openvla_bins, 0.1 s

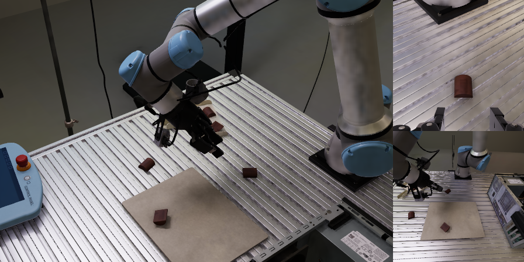R 53 39 1241, 65 61 46, -1 61 -79, 46. Camera 891, 0 -79 -62

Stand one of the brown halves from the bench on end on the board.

137 133 132 128 128 128 141
